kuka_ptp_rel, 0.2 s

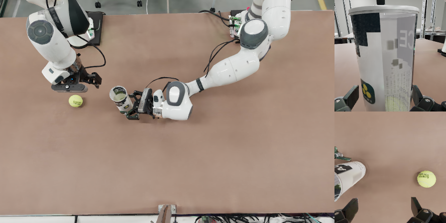R joints 9 -6 14 -130 0 123 24, 460 -331 247, -2 -3 -100, 0 -100 3, 85. L joints -10 92 -69 -67 -24 153 116, 481 -208 94, -21 -96 -19, -98 21 0, 85. Camera 864 34 1031, -34 -2 -94, 1 100 -2

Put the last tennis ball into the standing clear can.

R: PTP_REL {A1 -0.90, A2 -0.34, A3 -1.38, A4 -3.24, A5 0.20, A6 2.88, A7 -2.58}
R: GRIP(85.4)
L: GRIP(85.4)
